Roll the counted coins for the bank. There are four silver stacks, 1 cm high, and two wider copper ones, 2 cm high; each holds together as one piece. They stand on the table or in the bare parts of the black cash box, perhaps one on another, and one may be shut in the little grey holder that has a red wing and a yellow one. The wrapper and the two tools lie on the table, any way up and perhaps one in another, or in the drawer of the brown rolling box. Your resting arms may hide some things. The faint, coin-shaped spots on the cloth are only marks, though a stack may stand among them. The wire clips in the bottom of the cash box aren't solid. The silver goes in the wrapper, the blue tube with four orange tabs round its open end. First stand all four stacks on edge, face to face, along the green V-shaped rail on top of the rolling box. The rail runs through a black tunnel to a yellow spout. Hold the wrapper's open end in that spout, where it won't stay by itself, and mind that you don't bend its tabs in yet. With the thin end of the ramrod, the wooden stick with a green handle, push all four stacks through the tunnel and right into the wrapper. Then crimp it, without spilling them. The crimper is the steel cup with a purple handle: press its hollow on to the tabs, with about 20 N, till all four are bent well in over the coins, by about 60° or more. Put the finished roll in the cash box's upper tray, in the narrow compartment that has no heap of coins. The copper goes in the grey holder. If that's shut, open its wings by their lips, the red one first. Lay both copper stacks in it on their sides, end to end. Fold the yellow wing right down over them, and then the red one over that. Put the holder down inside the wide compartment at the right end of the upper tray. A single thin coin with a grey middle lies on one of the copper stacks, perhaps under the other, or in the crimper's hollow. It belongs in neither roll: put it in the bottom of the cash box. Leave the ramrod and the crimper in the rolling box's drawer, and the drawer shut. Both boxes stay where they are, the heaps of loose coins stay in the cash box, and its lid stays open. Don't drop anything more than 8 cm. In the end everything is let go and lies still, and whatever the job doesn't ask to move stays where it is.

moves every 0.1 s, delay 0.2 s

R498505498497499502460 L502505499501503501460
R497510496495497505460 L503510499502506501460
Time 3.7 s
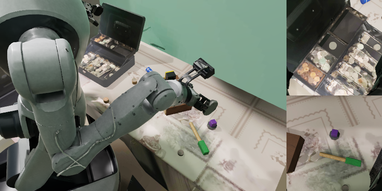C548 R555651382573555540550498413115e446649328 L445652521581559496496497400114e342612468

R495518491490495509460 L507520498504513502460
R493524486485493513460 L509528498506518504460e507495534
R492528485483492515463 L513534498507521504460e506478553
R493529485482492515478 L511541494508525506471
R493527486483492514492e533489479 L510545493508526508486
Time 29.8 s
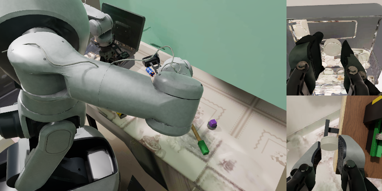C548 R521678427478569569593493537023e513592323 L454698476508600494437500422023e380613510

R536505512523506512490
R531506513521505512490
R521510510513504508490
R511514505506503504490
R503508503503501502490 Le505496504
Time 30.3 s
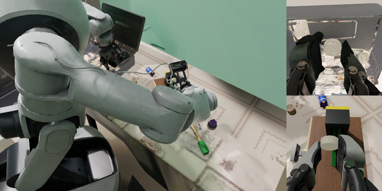C548 R536679432475537589596499527023e511604328 L454698476508600494437500422023e381612512

R500504501 Le505496504
hold
hold
hold
R499504501
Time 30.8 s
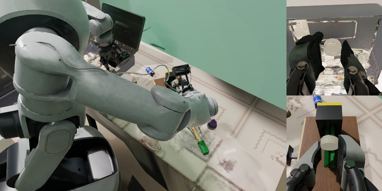C548 R536681433475534591596500527023e510608332 L454698476508600494437500422023e382611512

R499508502
R498511502
R498511502
R498508502
R498505503500499500490
R498503504
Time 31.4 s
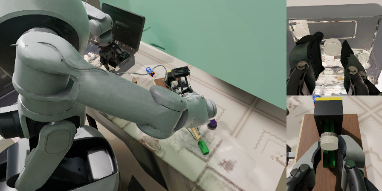C548 R536685434475534591596500527023e509611335 L454698476508600494437500422023e382611512

R498502505
R498501503
hold
hold
hold
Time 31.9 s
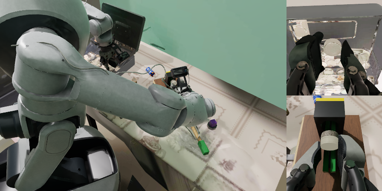C548 R535685436474534591596500528023e509611336 L454698476508600494437500422023e382611512

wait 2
R500500500500500500514 L504495494500502501490
R500500500500500500512 L508491489500505501490
R500500500500500500509 L519483475500510499490
L526478466500513499490
R501495497 L536480453499516499490
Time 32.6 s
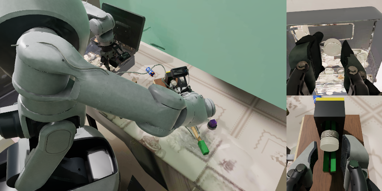C548 R535685436474534591596500528033e509611336 L457694472506600495432500427023e389615511

R502489495 L540486447499518499490e562522487
R504483493 L543494442499519499490e576507491
R505480492 L543498447501520499490
R504473494 L541509449501520499490
R504467497 L539518451501519500490e559504468
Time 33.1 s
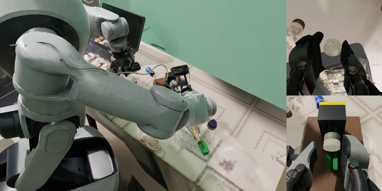C548 R535681434474534590596500528034e510608332 L476689445504600492412500452023e414624503

R503470499 L531528459501517501490e549499471
R502477499 L526533468501516500490
R501488498 L515530481501509500490
R502495499 L508524489501504500490
R502499499e503494503 L503520496e511496495
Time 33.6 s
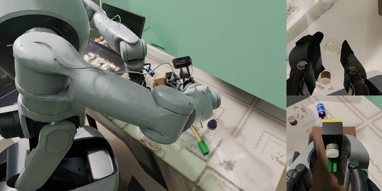C548 R536669433474534590596500528034e512602326 L491702426502600491402500479022e436626490

Re503493503 L499519498e509495499
L501516503
R501498501 L501515502
R501498500 L500509500
R501498500 L498503499
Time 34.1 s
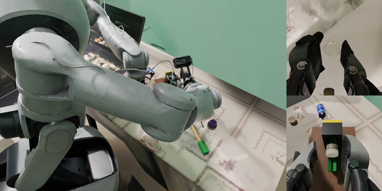C548 R536670433474534590596500527034e512600326 L492710425502600492402501480022e440626487

hold
hold
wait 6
L500500500500501500516
L500500500500501500516
L501500500500500500512
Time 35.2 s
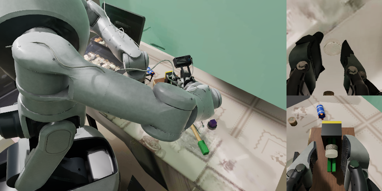C548 R536669433474534590596500528034e512600326 L491711425502600492402500481025e440626486

hold
L500493501
L500486501e505490508
L502479504e506487513
L502477510
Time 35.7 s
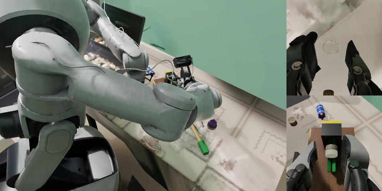C548 R536669433474534591596500528034e512600326 L491709424501600491402500481037e439625488

L499485527502496500500
L497492541503493500500
L495496556504492501500
L494496562504492501500e481480534
L494497559504492501500e483479530
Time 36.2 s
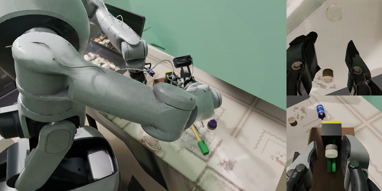C548 R536669433474534591596500528034e512600326 L489702439501600495403500475037e437619497

L495497552504493501500
L496498535502495500500
L498498524501496500500
L499499511
L501499504
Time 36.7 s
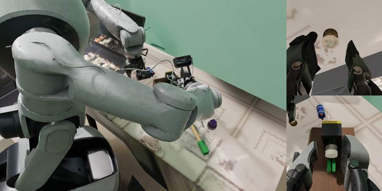C548 R536669433474534591596500528034e512600326 L486701462500600500406500465037e430613508

hold
hold
L501505502500500500508
L501511504500500500508
L500513504500500500505
L498513503
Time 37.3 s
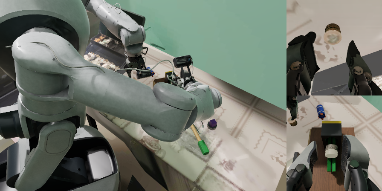C548 R536669433474534591596500528034e512600326 L487703463500600500407500464044e429613508

L499512501
L499511500
L499506500
L499503501
hold
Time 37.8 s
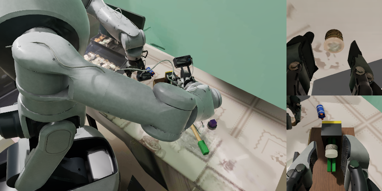C548 R536669433474534591596500528034e512600326 L487707464500600500407500464044e429614507

hold
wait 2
L499501500500500500477
L499500500500500500477
L500500500500500500486
hold
